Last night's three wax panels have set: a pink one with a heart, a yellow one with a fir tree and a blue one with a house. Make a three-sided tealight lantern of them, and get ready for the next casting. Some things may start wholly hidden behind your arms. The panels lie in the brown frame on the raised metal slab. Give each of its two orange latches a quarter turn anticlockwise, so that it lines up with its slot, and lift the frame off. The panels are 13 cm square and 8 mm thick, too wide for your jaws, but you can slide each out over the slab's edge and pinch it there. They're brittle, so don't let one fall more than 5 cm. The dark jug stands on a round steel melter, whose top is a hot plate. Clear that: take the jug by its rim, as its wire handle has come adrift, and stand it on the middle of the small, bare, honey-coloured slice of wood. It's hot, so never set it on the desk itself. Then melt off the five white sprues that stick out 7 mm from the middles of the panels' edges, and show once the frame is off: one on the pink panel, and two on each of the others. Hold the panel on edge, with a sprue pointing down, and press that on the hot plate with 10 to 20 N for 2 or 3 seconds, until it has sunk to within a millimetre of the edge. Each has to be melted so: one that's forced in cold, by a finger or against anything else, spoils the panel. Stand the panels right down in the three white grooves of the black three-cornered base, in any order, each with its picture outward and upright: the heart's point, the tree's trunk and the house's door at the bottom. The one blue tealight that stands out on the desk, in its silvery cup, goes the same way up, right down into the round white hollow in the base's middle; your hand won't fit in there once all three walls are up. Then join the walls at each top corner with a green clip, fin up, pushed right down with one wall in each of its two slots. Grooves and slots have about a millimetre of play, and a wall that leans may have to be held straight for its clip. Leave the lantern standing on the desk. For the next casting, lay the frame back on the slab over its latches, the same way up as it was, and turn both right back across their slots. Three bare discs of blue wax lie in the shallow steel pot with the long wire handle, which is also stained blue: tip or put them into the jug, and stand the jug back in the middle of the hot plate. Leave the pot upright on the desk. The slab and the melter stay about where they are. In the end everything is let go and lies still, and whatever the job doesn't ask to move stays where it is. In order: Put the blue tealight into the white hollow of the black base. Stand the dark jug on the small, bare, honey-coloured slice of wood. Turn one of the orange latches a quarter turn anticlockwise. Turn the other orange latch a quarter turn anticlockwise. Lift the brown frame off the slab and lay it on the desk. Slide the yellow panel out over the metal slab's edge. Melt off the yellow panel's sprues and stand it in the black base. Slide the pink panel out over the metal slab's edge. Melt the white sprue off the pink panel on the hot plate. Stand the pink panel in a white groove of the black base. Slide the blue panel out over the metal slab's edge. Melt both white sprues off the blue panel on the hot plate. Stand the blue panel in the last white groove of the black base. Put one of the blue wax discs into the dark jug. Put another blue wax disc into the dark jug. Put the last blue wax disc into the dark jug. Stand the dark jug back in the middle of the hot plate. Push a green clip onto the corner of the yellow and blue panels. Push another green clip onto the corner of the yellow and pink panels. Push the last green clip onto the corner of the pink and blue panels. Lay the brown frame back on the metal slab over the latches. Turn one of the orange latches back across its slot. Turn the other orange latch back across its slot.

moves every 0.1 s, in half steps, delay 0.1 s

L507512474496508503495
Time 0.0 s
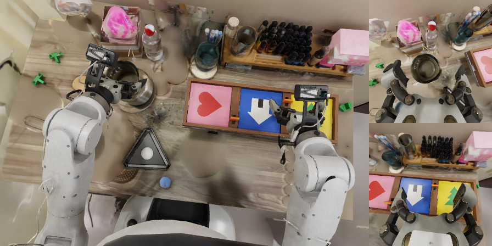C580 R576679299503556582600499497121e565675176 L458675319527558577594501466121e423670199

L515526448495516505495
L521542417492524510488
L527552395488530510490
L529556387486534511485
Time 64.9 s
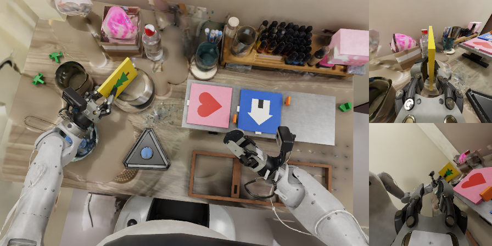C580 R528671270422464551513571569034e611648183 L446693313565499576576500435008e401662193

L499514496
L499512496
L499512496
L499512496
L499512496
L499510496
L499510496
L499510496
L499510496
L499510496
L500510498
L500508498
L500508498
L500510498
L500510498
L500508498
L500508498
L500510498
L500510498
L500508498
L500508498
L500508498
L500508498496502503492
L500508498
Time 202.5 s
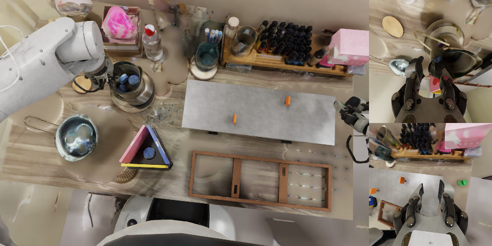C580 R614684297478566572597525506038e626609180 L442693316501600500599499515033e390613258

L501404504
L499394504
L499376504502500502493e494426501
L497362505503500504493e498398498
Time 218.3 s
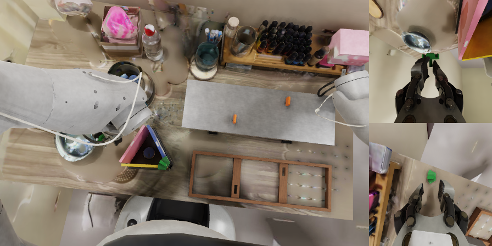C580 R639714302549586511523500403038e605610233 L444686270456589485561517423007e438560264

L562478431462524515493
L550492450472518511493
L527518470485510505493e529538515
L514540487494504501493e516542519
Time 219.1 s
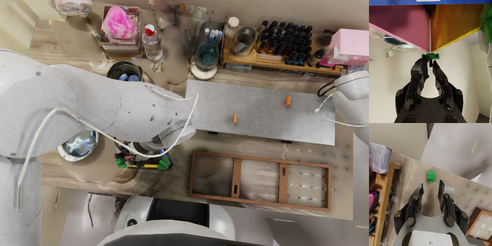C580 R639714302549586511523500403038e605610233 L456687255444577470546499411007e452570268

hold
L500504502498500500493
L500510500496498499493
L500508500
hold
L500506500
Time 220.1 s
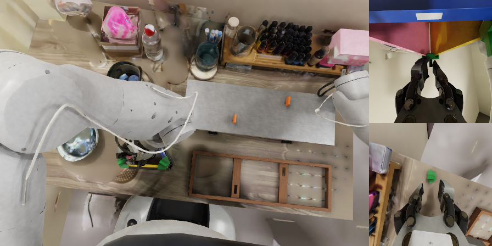C580 R639714302549586511523500403038e605610233 L457690255445577468547497412007e453573269

hold
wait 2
R509516502500498500500 L498506500
R515530503500496500500 L498510500
R516536499 L498506500
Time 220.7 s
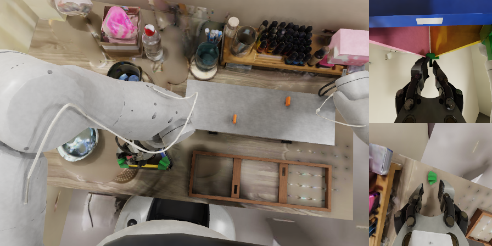C580 R641715303549586512524500403038e604611234 L456691255445577468547497412007e453573269

R512532500
R511528502 L500500502500500500521
R511528502 L500500502500500500521
R506518501500498500461 L514480510500500500516
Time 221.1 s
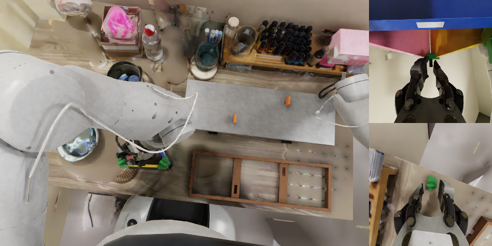C580 R644721303549586512525500403038e602615235 L456691255445577468547497412016e453574269

R500508500500498500461 L530458517
R498504498500500500474e490492510 L517458517
R498504498498500500478e490492510 L494470511
R498502498498498498478 L445482500
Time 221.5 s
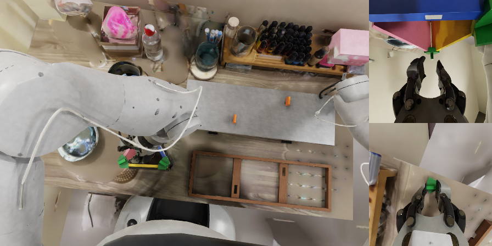C580 R645722304549586513524501403022e601616236 L459685258445577468547498412026e452570268

R496504499498500500478 L408490497e448468494
R498504498 L382490490
R498504498 L374490489
R496504499 L370490488
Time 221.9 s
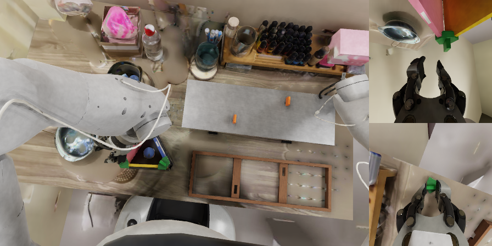C580 R645722304549586512525500403022e600616237 L440683258445577469546498411026e442564266

R496504499 L371490488e404480486
R496504499 L373490487e401484480
R498502498e493492507 L375492485
R498502498e493490507 L375492485
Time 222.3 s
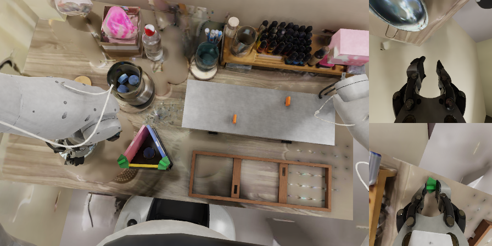C580 R645722304549586512524500403022e599616237 L414682257444577469546498411026e424560263

L373492487
R498502498 L394492487
R498502498 L412492488e443494468
R498502498 L454496492e462498481
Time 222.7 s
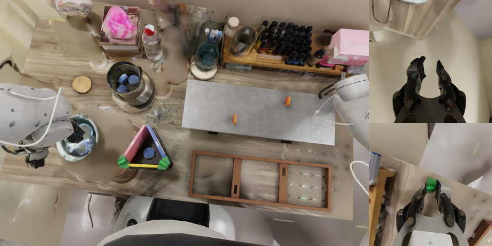C580 R645722304549586512525500403022e599616238 L391680255444577469546498411026e413556257

R498502498 L489500494
R498502498
R498502498
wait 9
R498470498
R498436498
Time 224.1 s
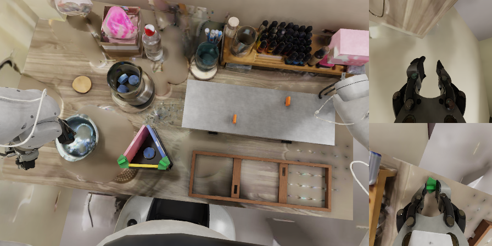C580 R644722303548587512525499403022e599614238 L387680254444577468547497412026e408556255

R509396506
R514376512
R508360511506498497490
R504348509506496499490
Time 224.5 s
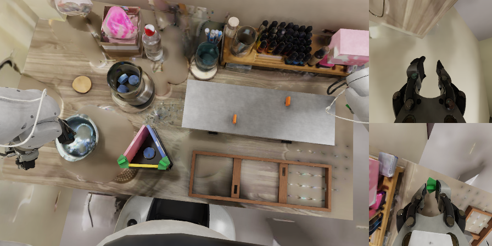C580 R642704302548587511526498403022e604600234 L387680254444577468547497412026e408556255

R481372506506486499490
R460400503506478499490
R422444494502462500490e503428463
R399466495504450499490e496434468
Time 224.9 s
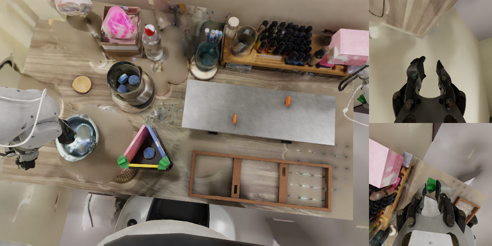C580 R635684302545587519538500408022e609584225 L387680254444577468547497412026e408556255

R375484487502440500490
R365488487502436502490
R363490485502436502490
R365490485504436501490
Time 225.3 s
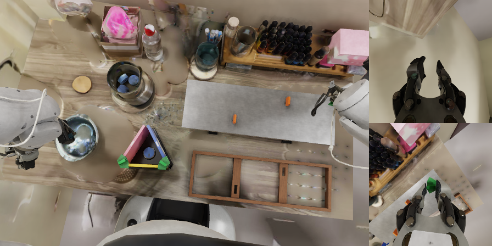C580 R609682299532588536574501432022e608574221 L387680254444577468547497412026e408556255

R361490488504436501490
R361492488502436500490
R361492488504436499490
R362490489504436499490e485494515
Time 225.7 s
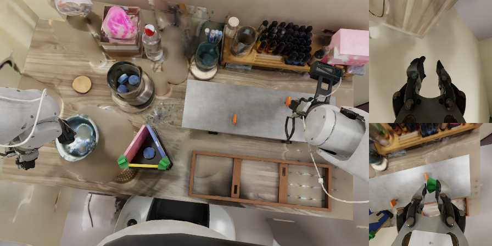C580 R580682295510587547596503473022e604569221 L387680254444577468547497412026e408556255

R359492488502436502490e483500519
R357494488503436504490
R359496486504436501490
R357496488504436499490
